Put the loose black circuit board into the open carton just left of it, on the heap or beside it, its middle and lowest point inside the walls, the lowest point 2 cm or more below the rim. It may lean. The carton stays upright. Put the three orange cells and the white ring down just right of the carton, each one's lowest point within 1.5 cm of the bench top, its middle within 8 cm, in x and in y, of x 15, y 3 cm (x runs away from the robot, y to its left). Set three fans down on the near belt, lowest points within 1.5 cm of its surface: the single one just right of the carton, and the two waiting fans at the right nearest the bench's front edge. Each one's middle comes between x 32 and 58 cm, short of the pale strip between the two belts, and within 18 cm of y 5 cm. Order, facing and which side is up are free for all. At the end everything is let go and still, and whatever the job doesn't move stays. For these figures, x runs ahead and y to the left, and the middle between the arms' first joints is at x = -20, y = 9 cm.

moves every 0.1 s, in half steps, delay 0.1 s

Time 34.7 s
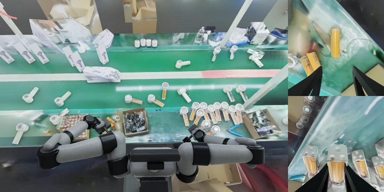C561 R599785335533591524440501580023e610671275 L432778336500600500428500431047e409669275

R504448505
R502478504
R499496502
hold
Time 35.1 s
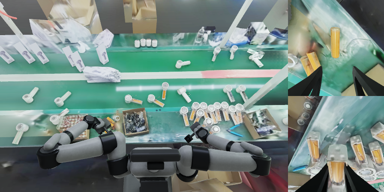C561 R600779335534591525441500580023e609668268 L432778336500600500428500431047e409669275

hold
R497498500
hold
R496498502
R496498502
R496498502
R496498502
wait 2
R478490517
R462482532500496500490
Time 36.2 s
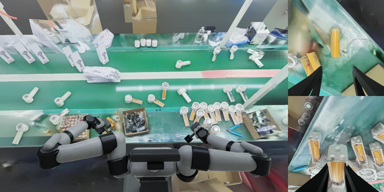C561 R600779335535591524440502580023e609668270 L432778336500600500428500431047e409669275

R447482551502492501490
R444486558503494500490
R442494550502494501490
R439498548500494503490
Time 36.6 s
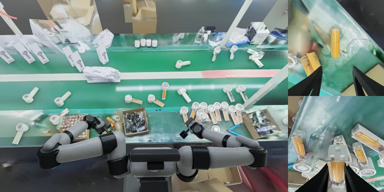C561 R589776345533590527436501577023e609670278 L432778336500600500428500431047e409669275

R442502547500496500490
R444500548500494500490
R446502548
R448502549500496500490
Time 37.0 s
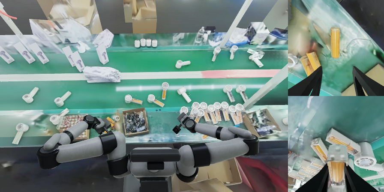C561 R578776354532591528433501574023e608673289 L432778336500600500428500431047e409669275

R448502549500494500490
R445502547
R445502549500496500490
R444502548502494501490
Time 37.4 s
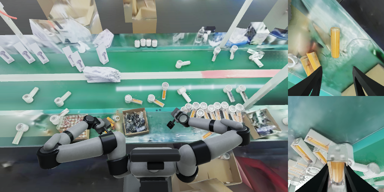C561 R567776364531590530430501571023e605677300 L432778336500600500428500431047e409669275

R445502547
R446502548499496502490
R445500549
R444500548499494502490
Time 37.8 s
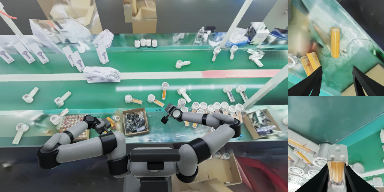C561 R557776374530590531427500569023e600681309 L432778336500600500428500431047e409669275

R442504544499494502490
R443504543499494502490
R440502543497494500490
R440502546497494500490
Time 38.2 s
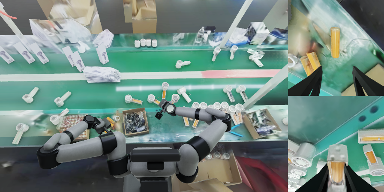C561 R546776383529590532424501565023e593686317 L432778336500600500428500431047e409669275

R440500546499494502490
R440502543499494502490
R440502546499494502490
R440502546499494502490
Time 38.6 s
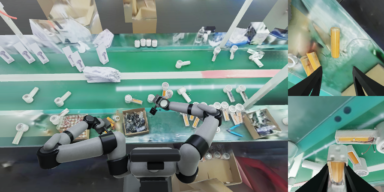C561 R535776392527590533422501562023e585690324 L432778336500600500428500431047e409669275

R442502544499494502490
R439502545500494500490
R440500546502494501490
R438500546500494503490
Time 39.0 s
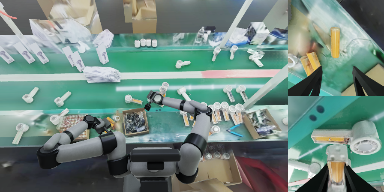C561 R524776401526590534419501559023e575694330 L432778336500600500428500431047e409669275

R439502548499494502490
R442502544500494500490
R438510542500492500490
R437516544499492502490
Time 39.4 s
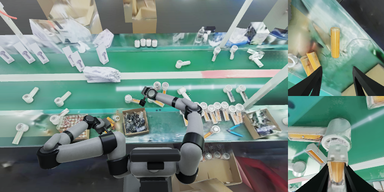C561 R514777411525590535417502555023e563698334 L432778336500600500428500431047e409669275

R439520540500494503490
R442534533500494503490
R451546524499494504490
R460548515499494504490
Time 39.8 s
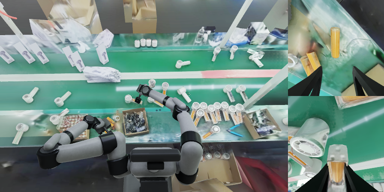C561 R506783418525590536415502553023e550703336 L432778336500600500428500431047e409669275

R470536511499496504490
R477528505
R484526501
R490524500
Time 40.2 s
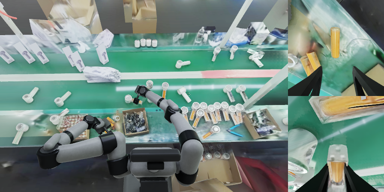C561 R503789420524590536414502552023e541707336 L432778336500600500428500431047e409669275

R494524498
R493516500
R490514500
R492512501
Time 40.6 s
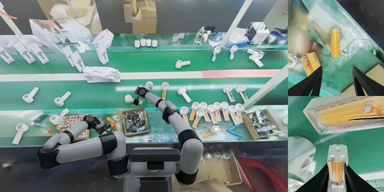C561 R503793420524590536414502552023e539708335 L432778336500600500428500431047e409669275

R493514500
R494514498
R494512498
R493506500500498503518
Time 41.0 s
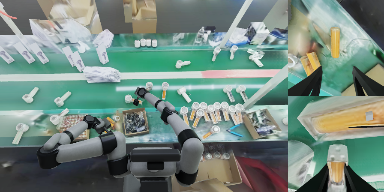C561 R503795420524590536414502552023e537709335 L432778336500600500428500431047e409669275

R494502501500498503518
R493502500500498503516
R496502499
R496502499
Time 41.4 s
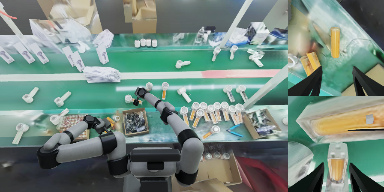C561 R503795420524590536414502551039e537709335 L432778336500600500428500431047e409669275

R494502501
R494502501
hold
R497504498
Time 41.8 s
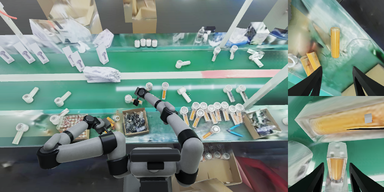C561 R503795420523590536414502551039e537709335 L432778336500600500428500431047e409669275

R497502498
hold
hold
hold
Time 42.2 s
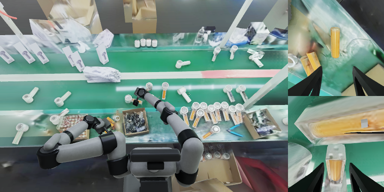C561 R502795420523590536414501551039e537709335 L432778336500600500428500431047e409669275

hold
hold
hold
hold
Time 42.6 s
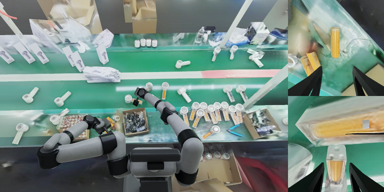C561 R502796420522591536414501551039e539708335 L432778336500600500428500431047e409669275

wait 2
R500472500
R500442500
R533416492500506497512
R564410479498510499512
R588442469498512496507
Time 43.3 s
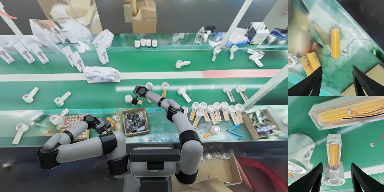C561 R502783415519592535414499550049e549703335 L432778336500600500428500431047e409669275

R595466474498514496500
R582482467497510498500
R571488462497508498500
R570488464498508499500
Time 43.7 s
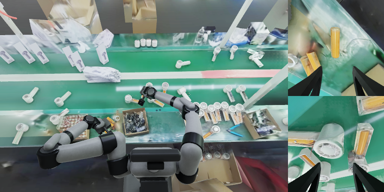C561 R516778408521592532417499555049e567697333 L432778336500600500428500431047e409669275

R572490465498510499500
R573494463497510500500
R572494465497508500500
R569496465497508500500
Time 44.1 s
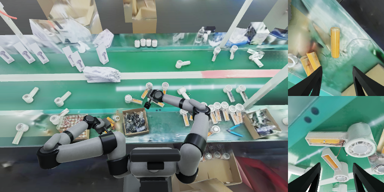C561 R529778399522593528420501559049e579692329 L432778336500600500428500431047e409669275

R568496467499508502500
R566494466499508502500
R567494464500508500500
R567494464500508500500
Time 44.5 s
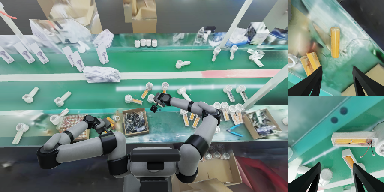C561 R542778391522594526422501563049e588688322 L432778336500600500428500431047e409669275

R565494463499508502500
R566494466499508502500
R568494467499508502500
R565494463499508502500
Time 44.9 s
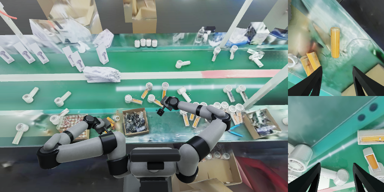C561 R554778383522595523426501567049e596683314 L432778336500600500428500431047e409669275

R563496464499506502500
R563496464499506502500
R564496462498506503500
R562496461498506503500
